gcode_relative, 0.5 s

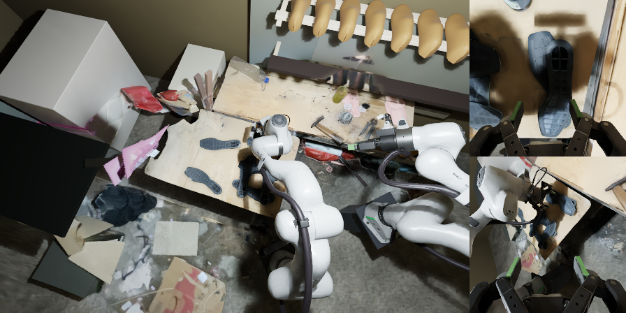R 400 -155 392, 36 60 -72, -1 -77 -64, 86. L 638 79 80, 2 -1 -100, 77 -63 3, 74. Camera 380 416 1349, 20 -10 -98, -43 -90 0

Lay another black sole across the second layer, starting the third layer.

T1 G91 G1 X0.0 Y0.0 Z0.0 A0.0 B0.0 C0.0 S85.2
T2 G91 G1 X9.3 Y-6.0 Z-39.3 A-0.6 B-0.3 C-0.1 S74.5
